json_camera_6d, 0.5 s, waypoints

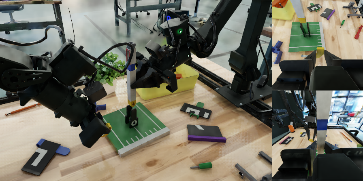R -11 -19 551, -81 51 -28, -53 -46 71, 18. L -81 95 509, 56 54 63, 46 43 -78, 20. Camera 452, 0 -83 -55
{"right": {"position": [-0.011, -0.019, 0.551], "rotation": [-0.233, -0.725, -0.648, -0.531, -0.463, 0.710], "gripper": 0.018}, "left": {"position": [-0.081, 0.095, 0.509], "rotation": [0.687, -0.726, 0.005, 0.457, 0.427, -0.780], "gripper": 0.020}}

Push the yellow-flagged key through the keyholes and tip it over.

{"right": {"position": [-0.011, -0.019, 0.551], "rotation": [-0.233, -0.725, -0.648, -0.530, -0.463, 0.710], "gripper": 0.000}, "left": {"position": [0.010, 0.104, 0.524], "rotation": [0.344, -0.891, -0.295, 0.492, 0.439, -0.752], "gripper": 0.000}}
